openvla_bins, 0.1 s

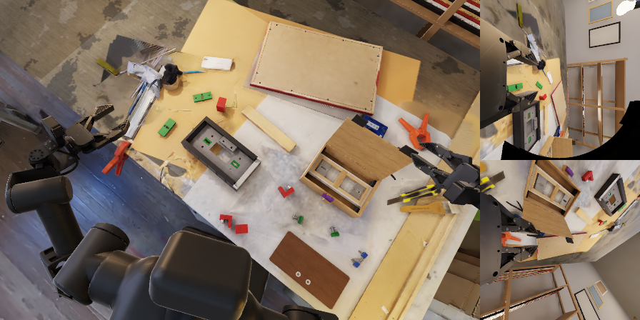R 512 -30 725, -29 -57 77, 30 -82 -49, 31. L -380 -144 819, 64 -62 46, 75 65 -16, 72. Camera 957, 1 -29 -96

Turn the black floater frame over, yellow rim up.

128 128 128 128 128 128 71 128 128 128 128 128 128 91
